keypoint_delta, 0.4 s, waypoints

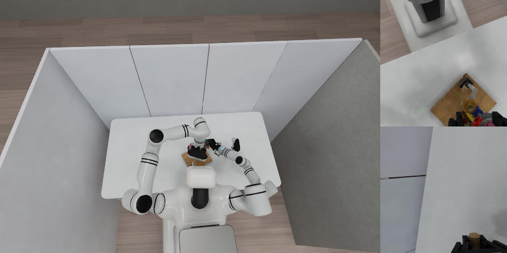R 143 1291 581, -52 57 64, 26 82 -51, 16. L 58 1117 426, 1 100 -1, -95 1 30, 50. Camera 1356, 1 88 48, 100 -1 0

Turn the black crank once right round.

R499470500502505495498491505 L500500500504500498496501501
